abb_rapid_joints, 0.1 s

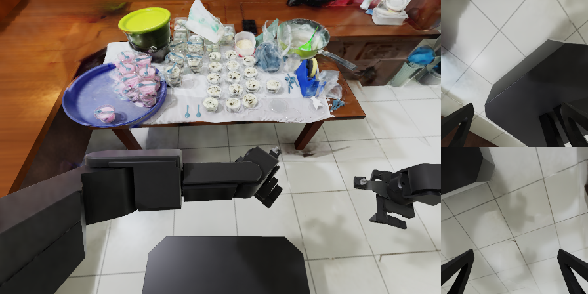R joints 3 53 14 -86 -20 61 53, 363 -418 106, 0 1 -100, 95 -31 -1, 99. L joints 38 -4 -90 86 45 44 -80, 404 -67 108, 0 0 -100, -65 -76 0, 99. Torso joints 148. Base. Camera 217 25 675, 50 0 -87, 1 -100 0
T_ROB_R: MoveAbsJ [2.9,53.1,14.5,-86.2,-20.1,61.4,53.3], vmax, fine, tool0;
T_ROB_R: g_MoveTo 99.1;
T_ROB_L: MoveAbsJ [38.4,-4.4,-90.1,85.7,45.3,43.5,-80.3], vmax, fine, tool0;
T_ROB_L: g_MoveTo 99.0;
Set_torso [148.4];
Set_base [0.0,0.0,0.0];

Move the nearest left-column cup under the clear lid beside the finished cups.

T_ROB_L: g_MoveTo 98.9;
Set_base [9.8,2.9,0.0];
